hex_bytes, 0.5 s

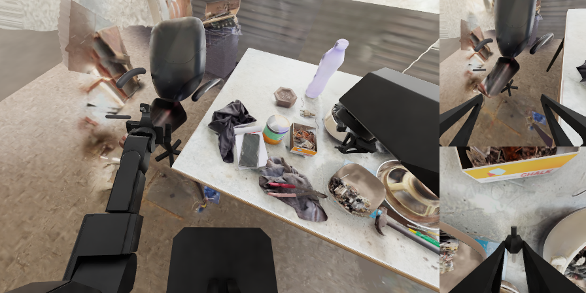R 498 563 321, -16 99 4, 35 2 94, 29. L -248 510 390, -9 52 85, 99 15 2, 99. Base. Camera 615, 1 86 50, 100 -1 0

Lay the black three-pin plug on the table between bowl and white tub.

7D78329487D381186EFEE800800800800800800022800800800
